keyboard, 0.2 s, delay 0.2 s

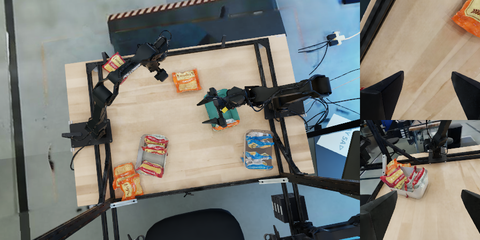R 99 1196 208, -88 37 -29, -24 18 95, 79. L -127 1348 450, 5 100 0, 69 -3 -72, 59. Camera 1448, 0 99 15, 100 0 0

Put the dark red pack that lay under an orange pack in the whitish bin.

L> a42 r1 w15 k1 q17 j1
